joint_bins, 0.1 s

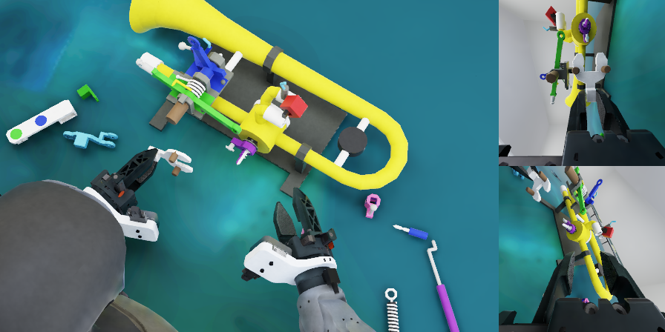R joints -34 -80 75 -17 5 -17 -37, 272 -118 114, 78 61 -15, 45 -39 80, 36. L joints 1 43 -47 -24 55 34 15, 270 91 71, 95 -29 -11, -13 -6 -99, 13. Camera 6 -175 949, 33 14 -93, 40 -92 0

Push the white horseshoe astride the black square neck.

128 128 128 128 128 128 128 114 122 123 126 136 130 126 130 0
